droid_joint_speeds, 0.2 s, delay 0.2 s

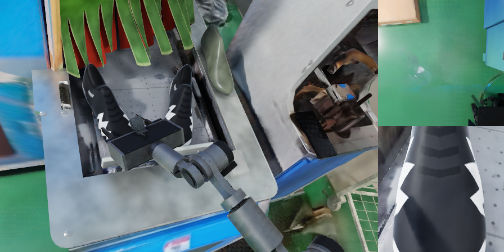R joints 141 -108 -106 -39 -8 39 11, 652 -10 16, 77 24 -59, 30 -95 0, 92. L joints -110 -83 106 -133 -8 133 -24, 398 414 105, 31 2 -95, 4 -100 0, 92. Camera 246 134 705, 44 -39 -81, -28 -92 29

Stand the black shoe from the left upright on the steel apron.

[0.14, -0.02, -0.01, 0.42, -0.04, -0.29, 0.12, 0.00, 0.00, 0.00, 0.00, 0.00, 0.00, 0.00, 0.00, 0.00]
